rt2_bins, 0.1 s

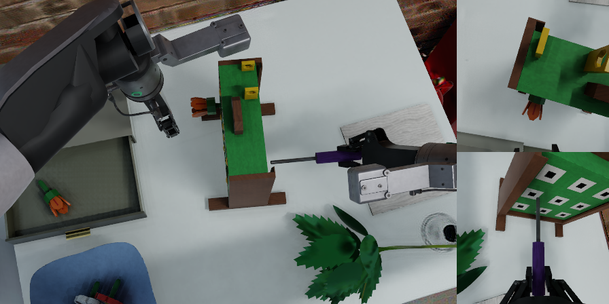R 348 -233 133, 46 49 -75, 89 -17 43, 17. L 490 20 149, 2 -11 -99, -99 -14 -1, 46. Camera 157 14 980, 28 -8 -96, -28 -96 0

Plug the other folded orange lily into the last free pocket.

0 129 128 128 128 128 128 255 126 136 125 129 129 144 88
